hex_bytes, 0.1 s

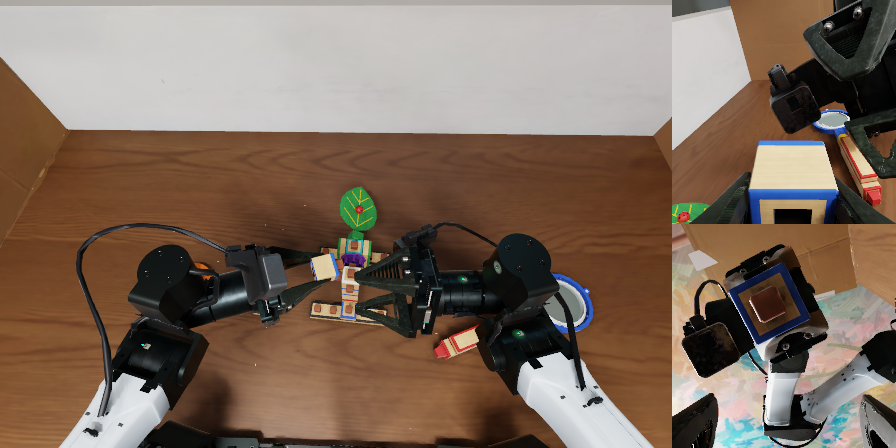R 28 463 155, -100 2 -1, 2 95 -32, 66. L -33 467 191, 95 7 30, 28 16 -95, 31. Camera 754, -2 87 49, 100 2 0

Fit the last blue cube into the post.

8008008008008008004237E27BC81081980E90BFFF
